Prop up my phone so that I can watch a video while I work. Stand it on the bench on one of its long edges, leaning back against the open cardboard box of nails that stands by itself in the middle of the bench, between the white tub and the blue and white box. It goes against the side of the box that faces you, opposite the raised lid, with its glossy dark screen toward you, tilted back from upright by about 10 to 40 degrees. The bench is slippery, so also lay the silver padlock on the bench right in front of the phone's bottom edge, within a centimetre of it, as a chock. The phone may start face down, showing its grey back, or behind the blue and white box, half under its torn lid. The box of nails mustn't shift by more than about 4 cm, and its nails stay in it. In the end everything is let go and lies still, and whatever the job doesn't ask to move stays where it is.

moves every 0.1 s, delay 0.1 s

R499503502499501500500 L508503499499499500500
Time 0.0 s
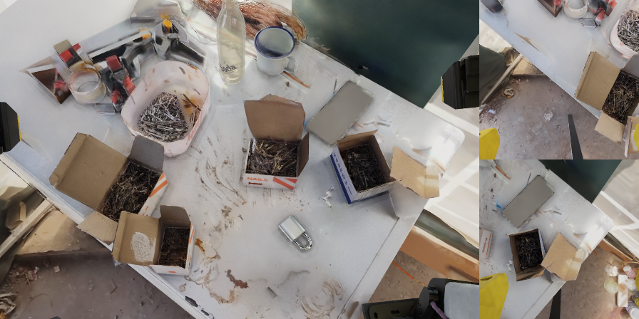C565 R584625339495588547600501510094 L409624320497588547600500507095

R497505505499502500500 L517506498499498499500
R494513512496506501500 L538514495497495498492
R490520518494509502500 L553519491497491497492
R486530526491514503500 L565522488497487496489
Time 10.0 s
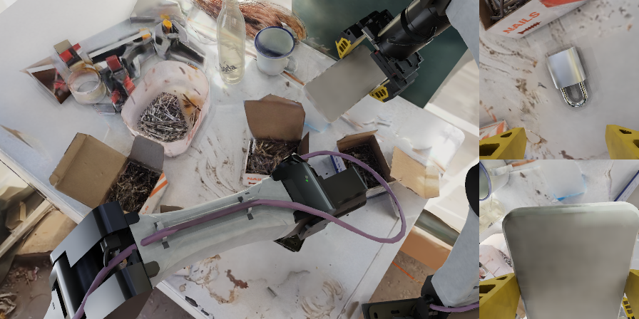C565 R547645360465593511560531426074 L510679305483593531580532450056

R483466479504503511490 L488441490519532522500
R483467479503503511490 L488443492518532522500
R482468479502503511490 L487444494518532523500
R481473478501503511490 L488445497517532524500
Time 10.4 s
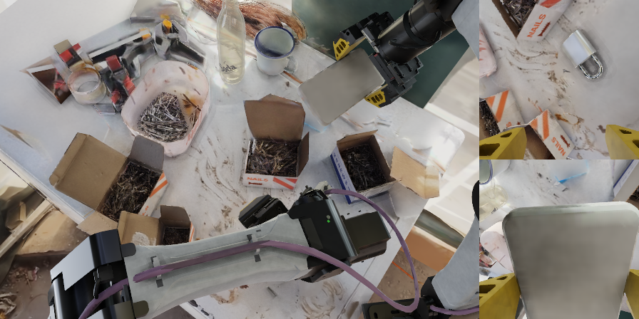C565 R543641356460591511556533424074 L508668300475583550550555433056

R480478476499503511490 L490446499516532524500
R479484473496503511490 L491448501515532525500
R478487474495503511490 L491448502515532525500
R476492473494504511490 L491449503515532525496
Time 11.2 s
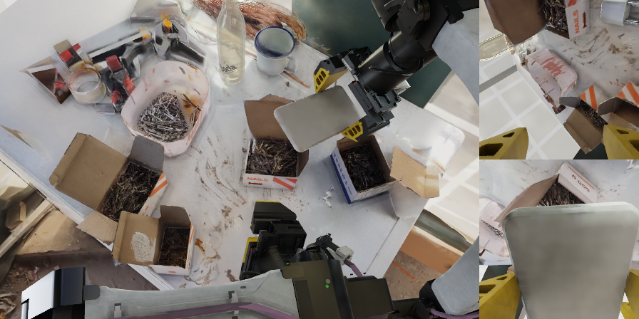C565 R533648341452588494548520415074 L504651297479559578470572438052

R475495474491505512490 L496459501514529523500
R474496473491506512490 L498463501512525519500
R474496473490506512490 L499466501511521515500
R473496474490506512490 L501471502509515510500
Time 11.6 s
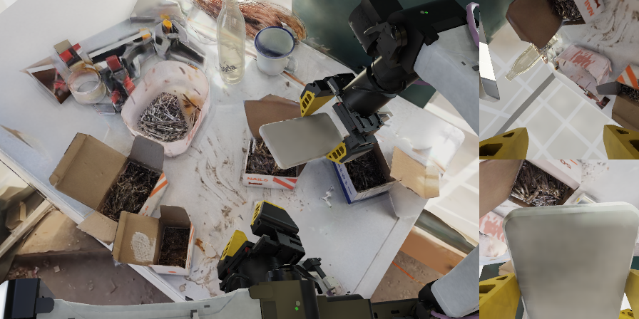C565 R528654332449584483544509411074 L502644296489549586439565455052

R473496475490505513490 L501476502508511506500
R473496475489505513490 L501480501506507503500
R473495475489505513490 L500483500505505500500
R473495476489506513490 L499483500505503498500
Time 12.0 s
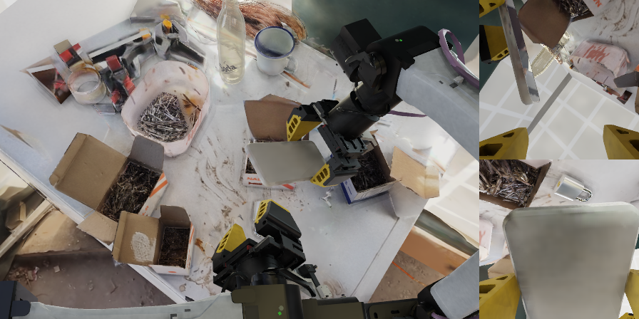C565 R522661324444579473540497408074 L503642296492546588430561462052

R473494476489506513490 L498483500504502496500
R476491480491505512490 L498483500504501496500
R479487486494504512490 L498485500504501496500
R485482492497504511490 L499491501503500497500
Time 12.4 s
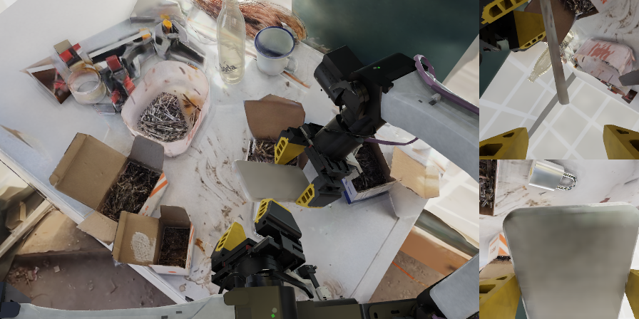C565 R517666318441573466536487408074 L502639296494544590431563465052

R489479495499503509490 L500496501
R491478496501502508490
R492478496501501508490
R493478496501500508490
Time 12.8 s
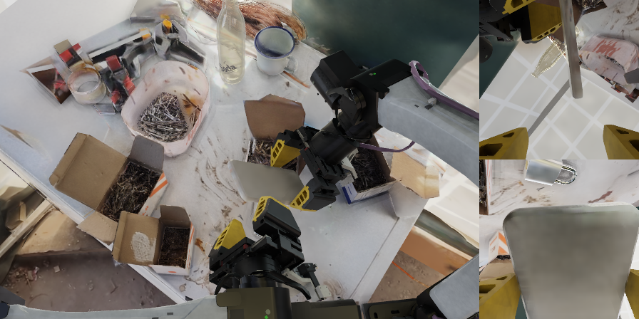C565 R516666318439572467534487407074 L502638296495542590432565466052

R494479495501500508490
R495481495501500507490
R496487497500500504490
R497494498
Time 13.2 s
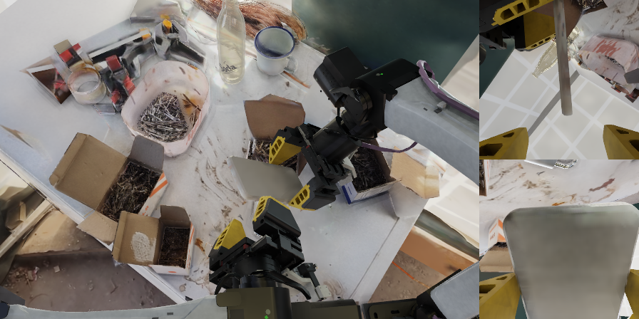C565 R515661317434568468535490407074 L502638296495542590432565466052

hold
hold
hold
R500501502
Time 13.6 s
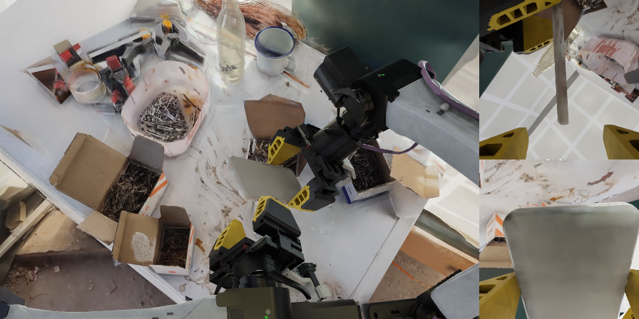C565 R514660316434567467535489407074 L502638296495542590432565466052

R500501502
R500502502
R501503501
R501503501
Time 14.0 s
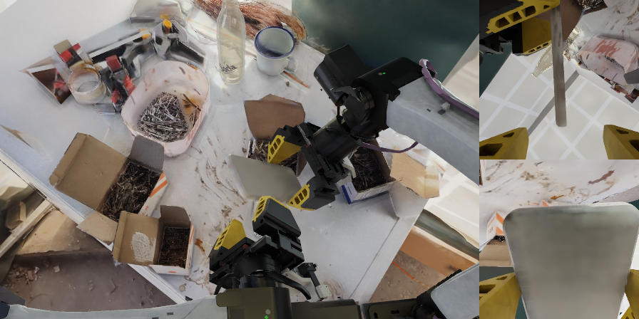C565 R514660316434567468535490407074 L502638296495542590432565466052

R501503501
R501502501
hold
hold
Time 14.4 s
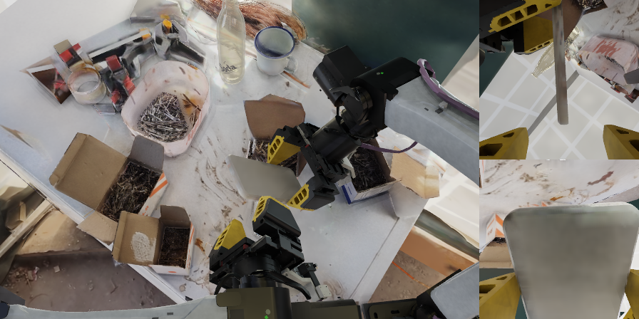C565 R514660316434567467535489407074 L502637296495542590432565466052

hold
L500502505
L500503510499500499500
L500505516499501499491
L499507522499501499491
L499505523499501498490
L501503522499502498494
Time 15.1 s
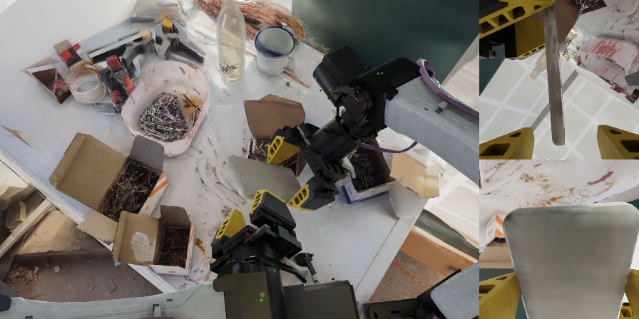C565 R514660316434567467535489407074 L501641302493543590431563465042

L504501517500503497495
L504501512500503497500
L504498506500503497500
L503495503499502497500
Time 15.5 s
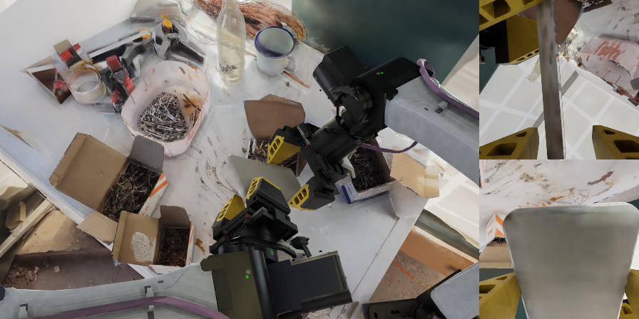C565 R514660316434567467535489407074 L502643307494542590431563466037

L501494501499502497500
L499494501499501497500
L499494501499501497500
L498494501499501497500
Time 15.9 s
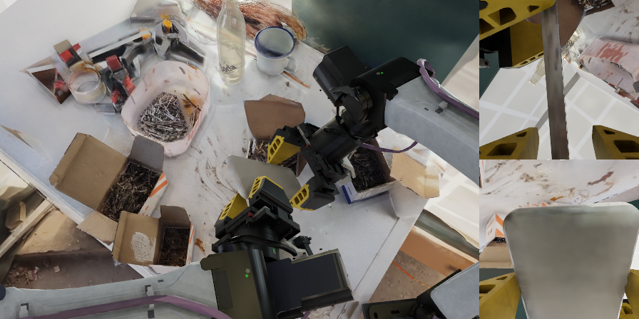C565 R514660316434568467535489407074 L502643307495543590431563466037

L499495501
L499498500
hold
L500503500
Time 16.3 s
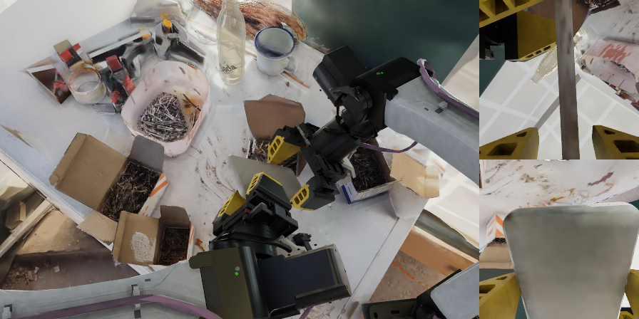C565 R514660316434568467535489407074 L502641307497543590432565466037

hold
hold
hold
L500501500500499500463
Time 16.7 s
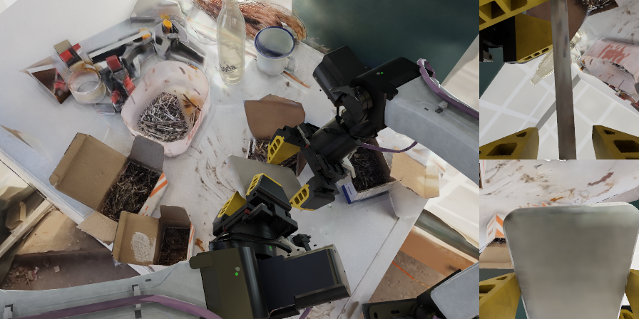C565 R514660316434568467535489407074 L502642307497543590432565466037

L500501500500499500463
L500501500500499500486
L500500500500499500492
L500500500500500500492
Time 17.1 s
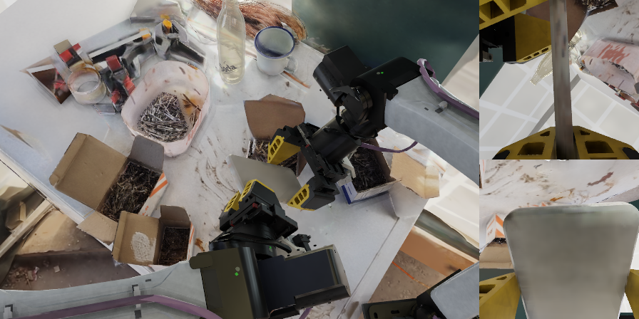C565 R514660316434568467535489407074 L502642307497543590432565466009

L500500500500500500492
R504496502500500500520
R509491504500500500520
R519481509503500501518 L500501501499499500492
R529476513504500500500 L500500502500499498492
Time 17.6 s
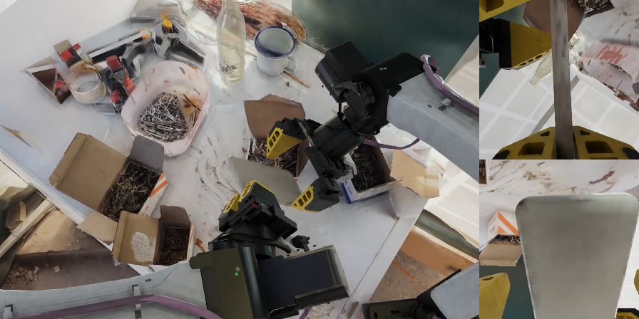C565 R516657319433568469535492407093 L502643307496545589431563465009

R538473518512500500500 L500504507492497494492
R542471522521499499500 L499507510484495489492
R539477518523498498500 L499511512476493485492
R535479514524497496500 L501512512472493483492
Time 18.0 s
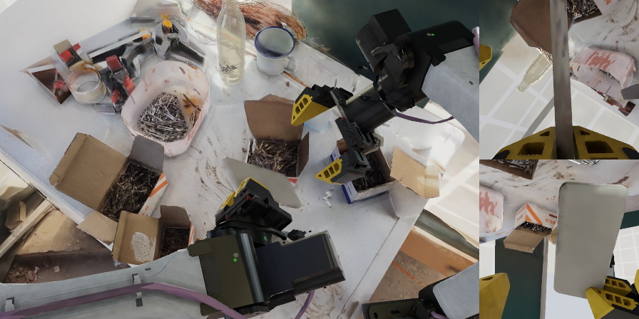C565 R527647329430569483531509405093 L499646310494556582437562453009

R522487505516497496500 L503515509469493482492
R513496500509497496500 L504518507467494482492
R507502497504498497500 L505520505466495481492
R505503498502499497500 L507519504466496480492
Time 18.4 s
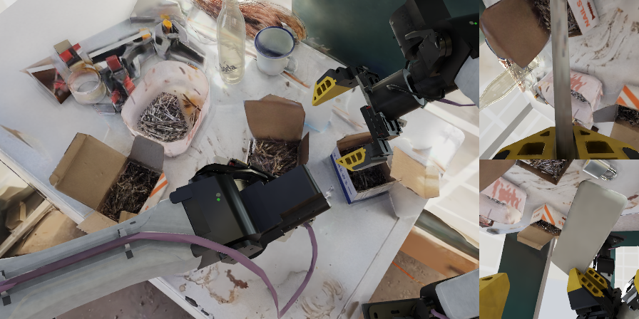C565 R531643331430571491533520408093 L496651316497579561454553429009

R505503498502499497500 L509517503466496480492
R505503498502500497500 L511515502467497480492
R504502498 L513513501468497479492
R503501498 L512513500468497479492
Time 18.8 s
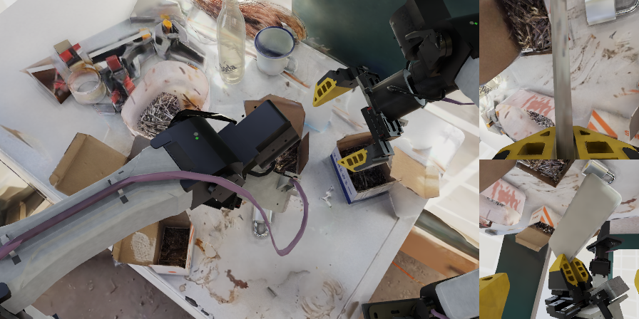C565 R532643331432573491534521409093 L494658320506594533470533411009

R502502498 L513511500469497479492
R501503499 L514510501469498478492
R500503500 L514508500469498478492
L514507500469499478492
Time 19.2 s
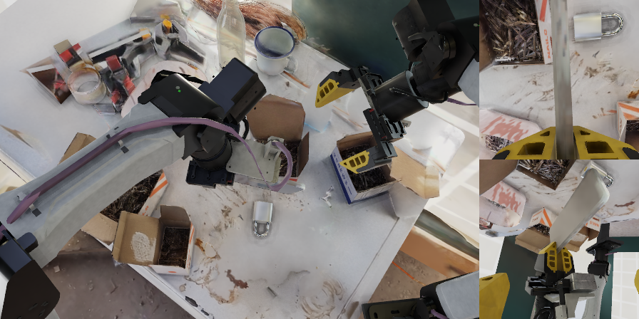C565 R532643331432573492534521409093 L492664324519598506484509402009

L515508499472500479492
L516509498476501480492
L517512497482503483492
L518514499487504486492
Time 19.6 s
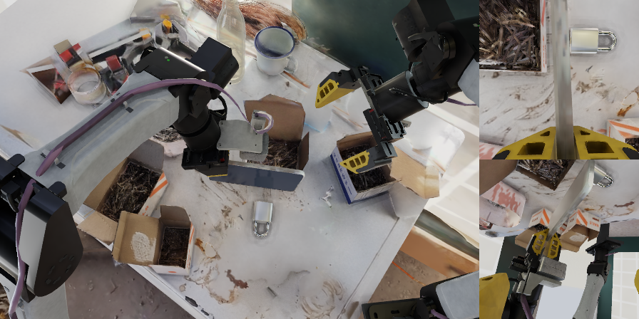C565 R532643331432573492534521409093 L492671328531594486492488401009

L519516502491505488492
L519517506494505488492
L517512506497505489492
L516507505498504489492
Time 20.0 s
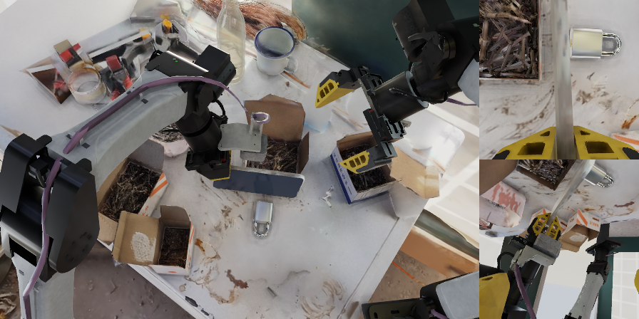C565 R532643331432573492534522409093 L493680329532592479491481402009

L515499502499504490492
L514495499498504490492
L513494497498504490492
L513494497498504491492
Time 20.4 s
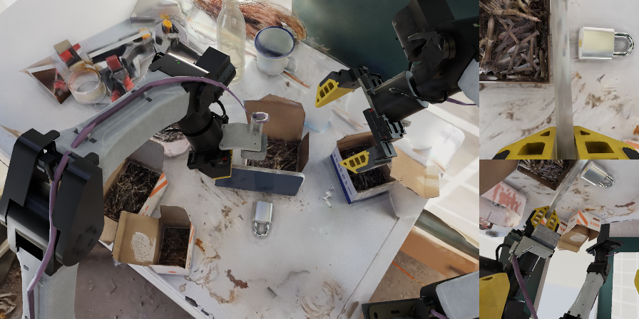C565 R532643331432573492534522409093 L494682331533592480491482402009

L513494497498504491492
L512494497498504491492
L511494497498504492492
L509494497498503493492
L507495498498502495492
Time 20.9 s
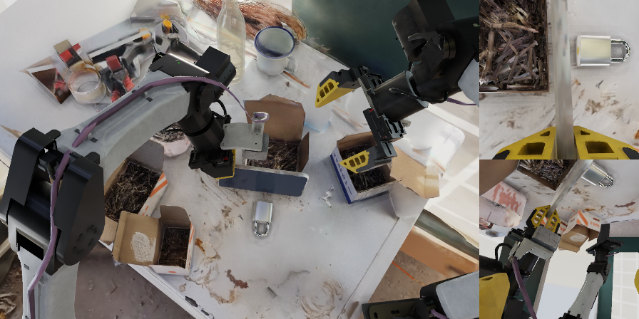C565 R532643331432573492534522409093 L496681330538590478487482403009

L504497498499501497492
L501499498
hold
hold
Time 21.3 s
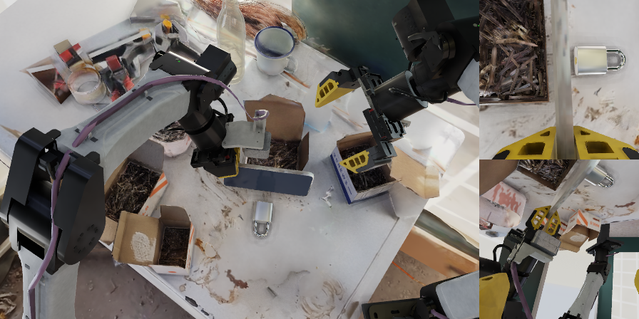C565 R532643331432573492534522409093 L497680330540589477485482403009

hold
hold
hold
hold
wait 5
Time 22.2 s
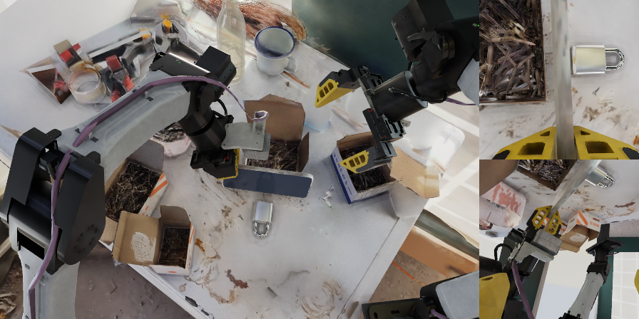C565 R532644331432573492534522409093 L497680330540589476485481403009

hold
L499503501497499500492
L499508500493499500492
L498514500489499499492
L499520499485500499492
L501519498485500499492
L502515497486501499492
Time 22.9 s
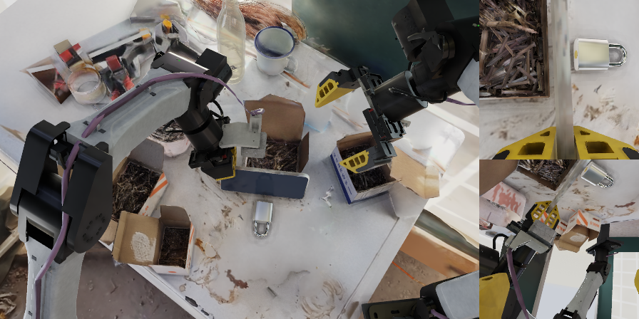C565 R532644331432573492534522409093 L495686331540586468487471405009

L503508496488501499492
L502505498490501499492
L501504498492501500492
L500503498494500500492
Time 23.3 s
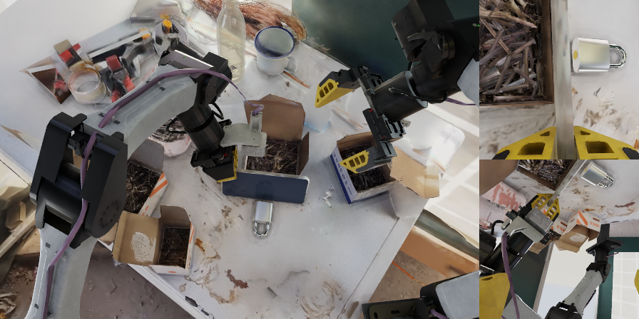C565 R532644331432573492534522409093 L496688330541582461486463408009

L500503498496500500492
L500502498497500500492
L500503498497500500492
L500502498497500500492
L500502498497500500492
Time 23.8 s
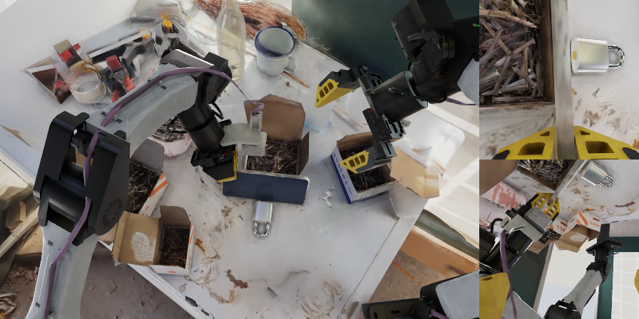C565 R532643331432573492534522409093 L496688330541582460486462409009

L500502498
L500502499
hold
hold
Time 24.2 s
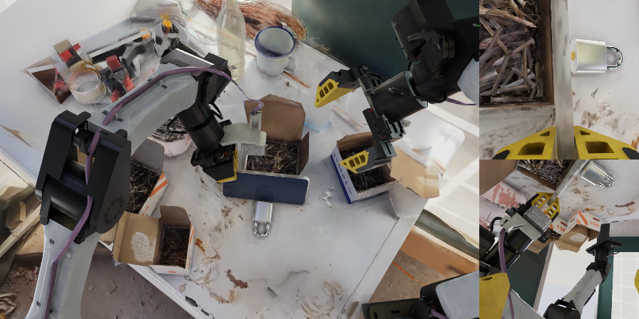C565 R532643331432573492534522409093 L496688330541581458486460409009

hold
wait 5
L499501499500500501514
L499501499500500501514
L499501500500500501511
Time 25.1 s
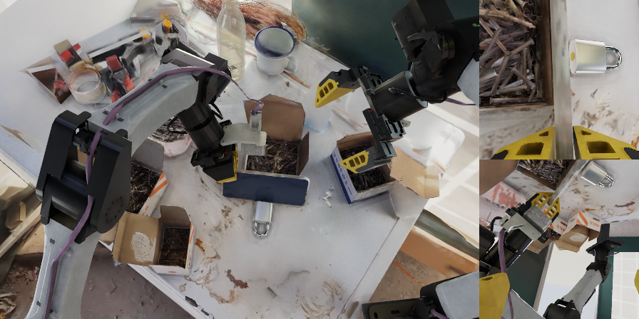C565 R532643331432573492534522409093 L496688330542580458486460410022

hold
hold
hold
L496494503
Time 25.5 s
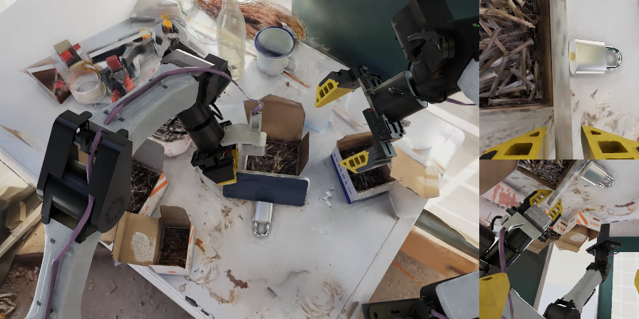C565 R532643331432573492534522409093 L496689330542580458486459410022

L493488506
L489479511501500500500
L485473514502500500500
L482469513504500498532
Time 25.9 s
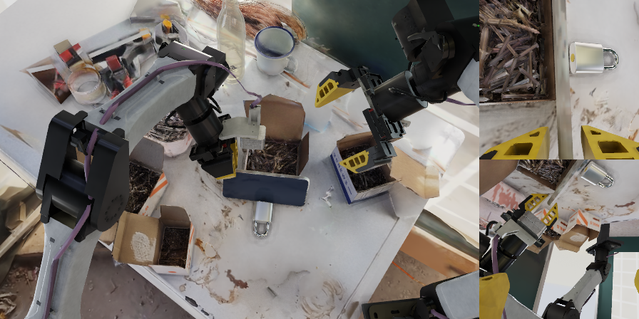C565 R532643331432573492534522409093 L495683333543581459486462409022

L482466510506501497532
L484464507509501495540
L487456508513501492537
L491455508514501492530
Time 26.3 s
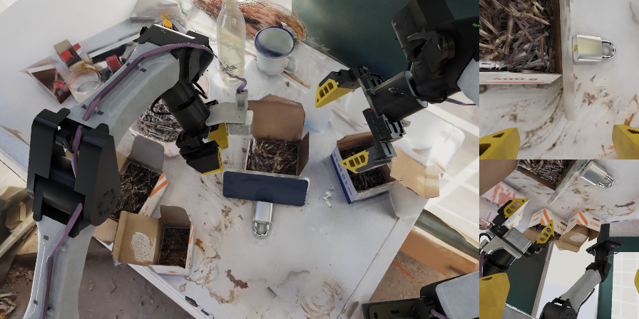C565 R532643331432573492534522409093 L490677337546581463485466407083

L494460505513501492512
L497474502508501494500
L499485500505501496500
L500489500504500497500
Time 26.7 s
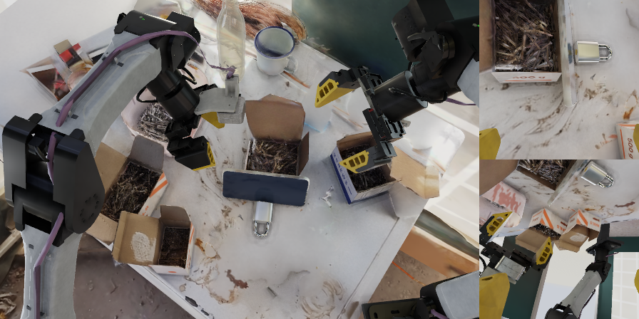C565 R532643331432573492534522409093 L489670338549581469483474405094

L499489500503500498500
L499489500503500498500
L499488501504499498500
L500489501503499498500
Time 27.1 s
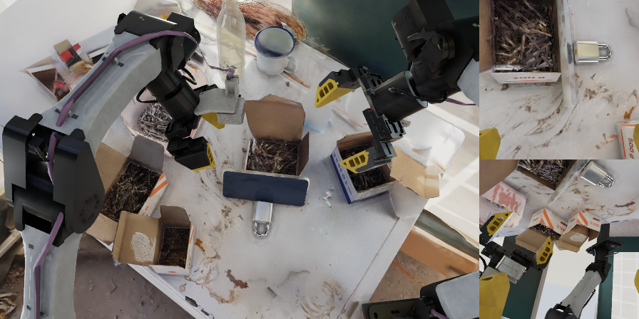C565 R532643331432573492534522409093 L489670338549581469482475405094

L500490501503499498500
L500494501
hold
hold
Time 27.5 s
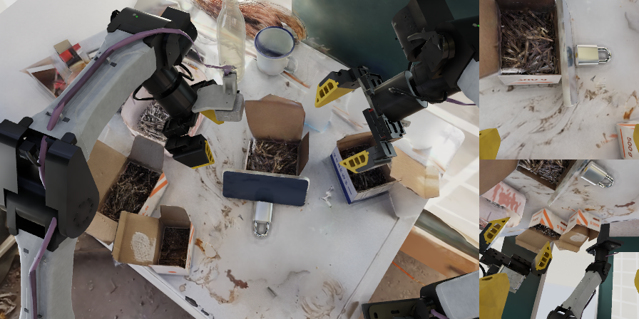C565 R532643331432573492534522409093 L489667338551581472482478404094

L500502500
hold
hold
hold
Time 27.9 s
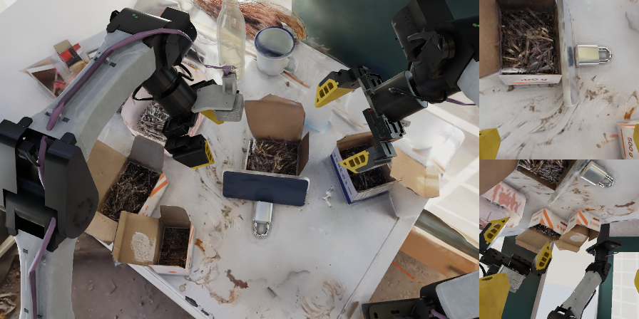C565 R532643331432573492534522409093 L489667338551581472482478404094

hold
hold
hold
hold
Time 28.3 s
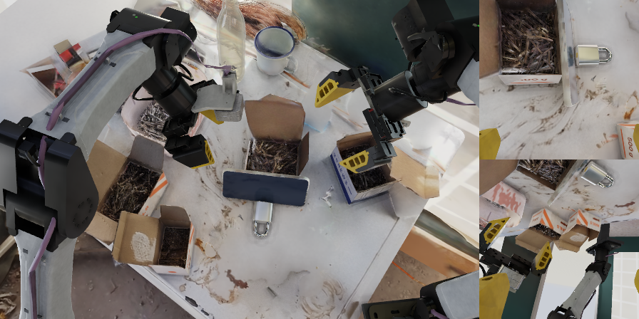C565 R532643331432573492534522409093 L489667338551581472482478404094

hold
hold
hold
hold
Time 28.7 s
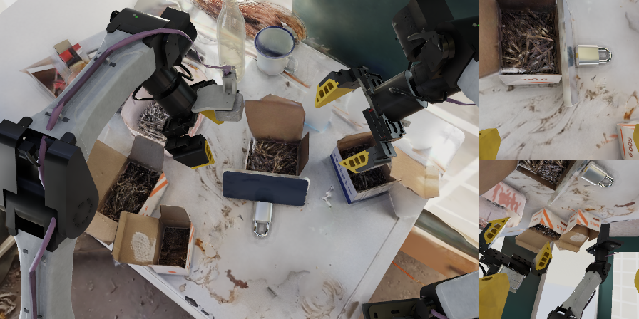C565 R532643331432573492534522409093 L489667338551581472482478404094

done
